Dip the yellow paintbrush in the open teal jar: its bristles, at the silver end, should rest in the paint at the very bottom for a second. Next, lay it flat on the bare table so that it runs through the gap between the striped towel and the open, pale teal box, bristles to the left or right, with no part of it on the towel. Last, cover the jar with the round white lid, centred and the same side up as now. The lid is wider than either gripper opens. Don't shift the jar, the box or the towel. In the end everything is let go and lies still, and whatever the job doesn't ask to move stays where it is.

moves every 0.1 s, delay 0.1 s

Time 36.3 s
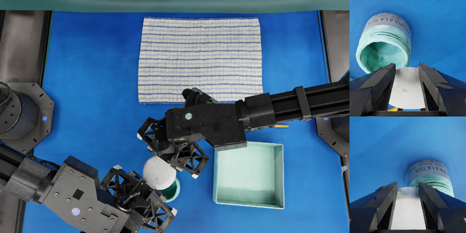C577 R496641262492599485581497441021 L484638244509599511419500558023

R502483465496498506500 L521491508501497496500
R501483467496498506500 L521491511501496496500
R501483468497498505500 L520492511501496496500
R501483466496498505500 L519491511501496496500
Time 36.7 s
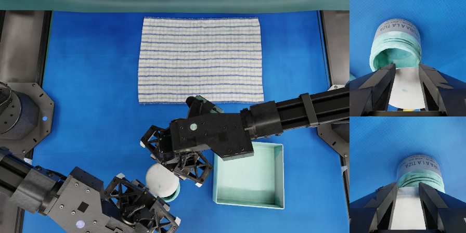C577 R497641258492598485581497441021 L485638240509599511419500558023

R502483466496498505500 L519491511501496496500
R502484467496498505500 L519491511502496497500
R502484467496498505500 L518492511502496497500
R501484470497499505500 L518492513501496497500
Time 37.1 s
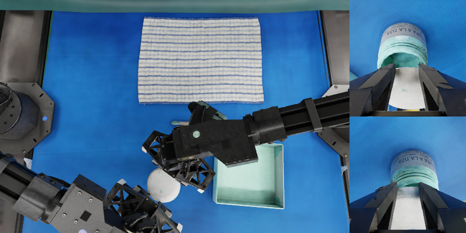C577 R498641255491598484581498441021 L486638237508599512419500558023

R501484472497498505500 L517492517501496496500
R500484475497498505500 L517492518501496496500
R500485474496498505500 L517491518501496496500
R499484475496498505500 L516491519501496496500
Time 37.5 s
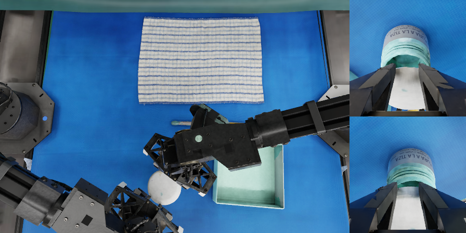C577 R499641254491598485580498441021 L486638236508599512419500558023

R500484475496498504500 L516492519501496496500
R499484475496498504500 L516491519501496496500
R499484475496498504500 L516491519501496496500
R499484475496498504500 L516491519501496496500
R500494475497498503500 L513499520502496498500
R500503474497498501500 L509507522503496499500
R500507474497498501500 L510511522503496499500
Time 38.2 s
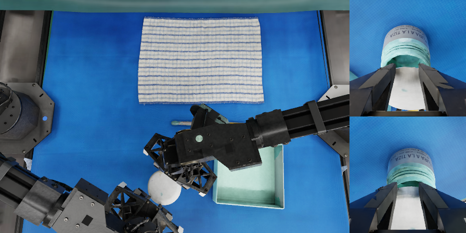C577 R498641254491598485580498440021 L486639236508599512419499558023

R501510474497497501500 L511511521502496498500
R501507475497497502500 L512508520502496497500
R501505476497497502500 L513505519502497497500
R501503477497498502500 L513503517501497497500
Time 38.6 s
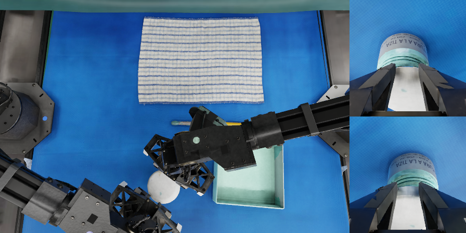C577 R498645254491598485580498440021 L485644237507599512419499558023

R501502478497497502500 L513502516501497497500
R502502482498498502500 L510499512501497497500
R503505486 L509496509500498498500
R503505490499499500500 L506496505
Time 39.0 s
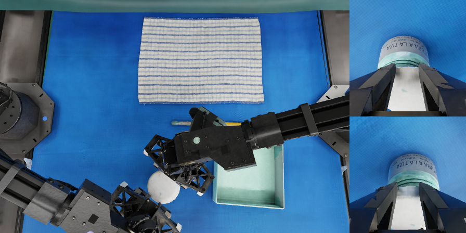C577 R498646254489598484580499440021 L485645236508599512418500558023

R503505493 L503497502499500499500
R502501496499499500500 L501499499
R501496500499500501500 L499501496500500500500
R503496503 L497500494
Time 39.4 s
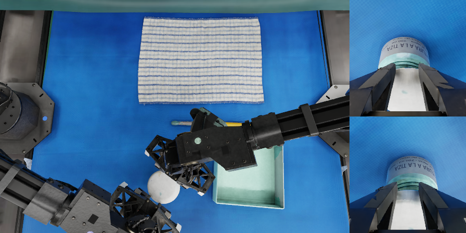C577 R499647254490598484580499440021 L485645236508599512418500558023

R503494505 L497497492
R504488507 L497489492
R504482508 L496485492
R510475510 L492477496
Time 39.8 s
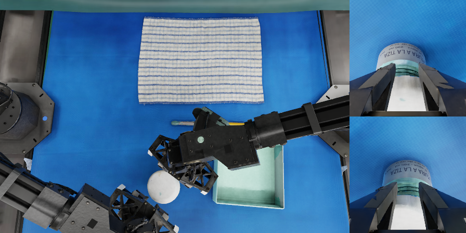C577 R501646255490598484581498441021 L483646235506599514418497558023

R516470510 L488468499498500497500
R523469512 L482463504497500497500
R527471512 L476465508498500497500
R521480510 L481473507498500497500
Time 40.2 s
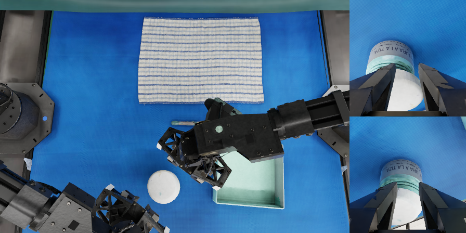C577 R508638258490598484581499441021 L477639237506599514418497557023

R513487508 L488480504498501497500
R509492505 L493485502498501498500
R508492504 L494486502
R507492504 L494487502
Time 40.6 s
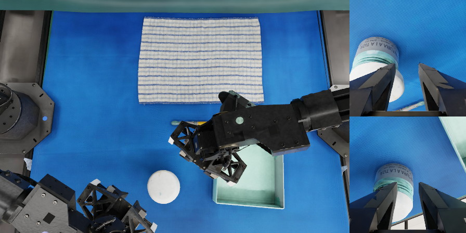C577 R512635259490598484581499441021 L473636239506599514418497557023

R504493504 L497488500498500498500
R502495502 L499489498
R500496502 L500489497498501498500
R500496502 L500490497498501497500
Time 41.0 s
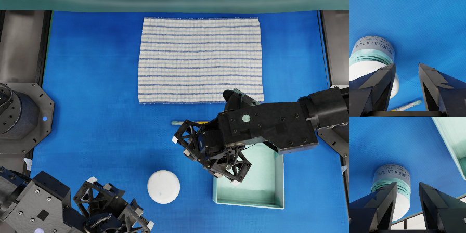C577 R514634260489598484581499441021 L472636239506599514418497557023

R500496502 L501489497498500497500
R499496502 L501490497498500498500
R499497502 L501492498
L502495498
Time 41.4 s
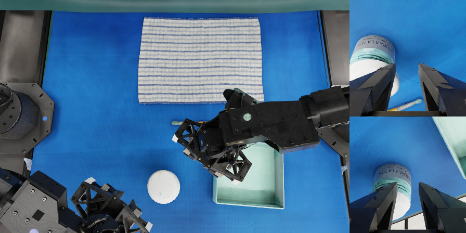C577 R513634260489598483580499440021 L471634239507599513418498558023

L502496499
L502497499
L502498499
L501499499
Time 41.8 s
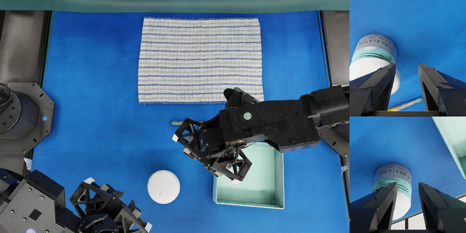C577 R514634260489598483580499440021 L472633239508599512418500557023

L500500499
hold
hold
hold
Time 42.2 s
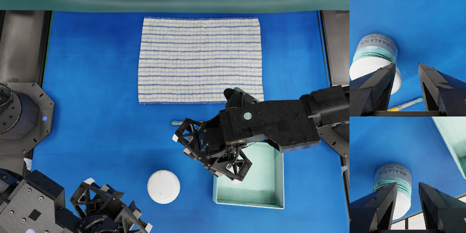C577 R514634260489598483580499440021 L472633239508599512418500557023

hold
hold
hold
hold
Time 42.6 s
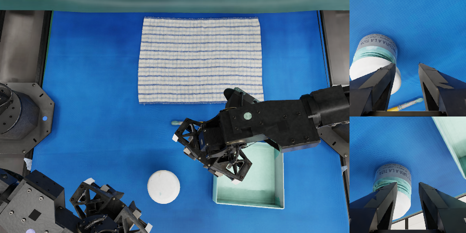C577 R514634260489598483580499440021 L472633239508599512418500557023

hold
hold
hold
hold
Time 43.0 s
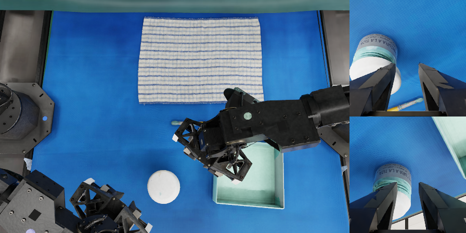C577 R514634260489598483580499440021 L472633239508599512418500557023

done
